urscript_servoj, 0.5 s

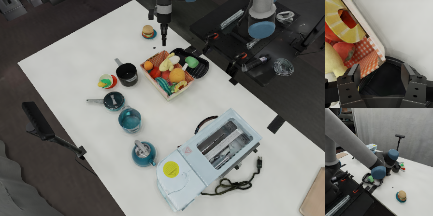R joints -233 -71 120 -134 -70 -12, 460 -249 153, 23 27 -94, -63 -69 -35, 50. Camera 1043 380 1018, -30 -33 -89, -74 67 0
servoj([-4.0689, -1.2379, 2.0965, -2.3464, -1.2169, -0.2056])
rq_move(106)

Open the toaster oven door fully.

servoj([-3.8541, -1.2530, 1.9249, -2.0167, -1.0371, -0.2400])
rq_move(110)
